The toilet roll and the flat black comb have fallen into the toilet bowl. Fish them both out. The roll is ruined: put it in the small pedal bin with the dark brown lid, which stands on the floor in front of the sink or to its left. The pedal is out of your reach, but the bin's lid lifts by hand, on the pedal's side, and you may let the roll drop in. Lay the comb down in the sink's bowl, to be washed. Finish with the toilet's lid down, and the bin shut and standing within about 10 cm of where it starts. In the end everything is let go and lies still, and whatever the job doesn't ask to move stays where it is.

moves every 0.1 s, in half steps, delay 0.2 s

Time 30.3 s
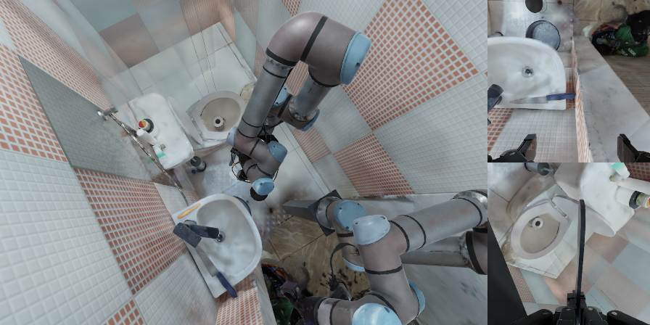C581 R495769315466566567419444515006 L535686174461589474554499416088

R458508185470438493495
R474506261478454496495
R490510198473440496495
R499508268479454497495
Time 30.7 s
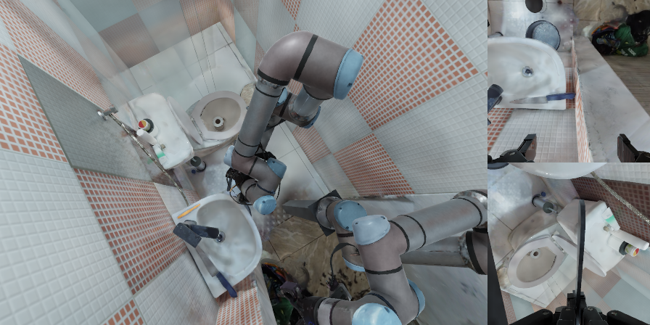C581 R488770284456574551415447503006 L535686174461589474554499416088

R516510212475442497495
R519510282481456498495
R536512246478448499495
R550512250478446501495
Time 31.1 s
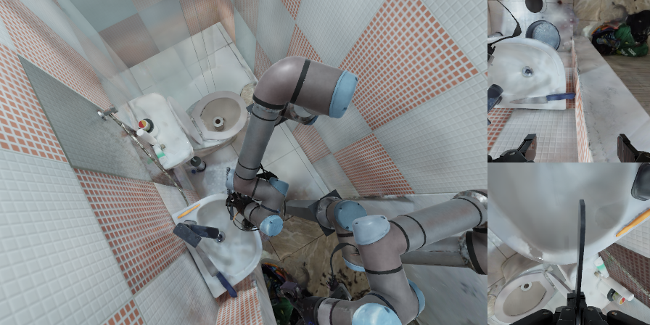C581 R487771253447578533415448489006 L535686174461589474554499416088

R543510302482458501495
R542508339487466500495
R528506396491478500495
R518506438496488500495
